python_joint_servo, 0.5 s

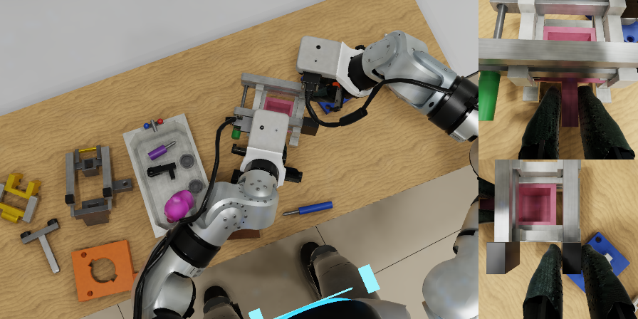R joints -62 -61 50 9 42 55 49, 348 -158 117, 27 41 -87, 83 -56 0, 14. L joints -53 16 -47 -2 -88 57 60, 314 -72 73, 59 -40 -70, -56 -83 0, 12. Camera 85 78 951, 24 -10 -97, -38 -92 0
right.servo_j([-1.086, -1.065, 0.879, 0.163, 0.734, 0.968, 0.864])
right.gripper.move(0.014)
left.servo_j([-0.922, 0.287, -0.812, -0.041, -1.535, 1.003, 1.043])
left.gripper.move(0.012)

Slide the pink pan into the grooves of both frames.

right.gripper.move(0.000)
left.servo_j([-0.959, 0.267, -0.823, 0.035, -1.493, 0.987, 0.974])
left.gripper.move(0.000)
